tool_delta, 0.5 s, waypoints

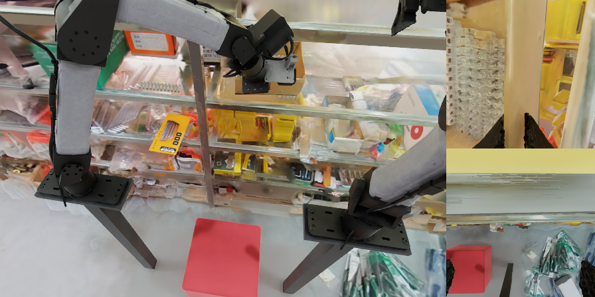R 374 230 466, 9 89 45, 99 -2 -17, 94. L 105 433 582, 30 75 59, -2 62 -79, 14. Camera 1243, 0 78 62, 100 0 0

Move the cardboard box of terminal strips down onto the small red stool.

L505493482503502502499
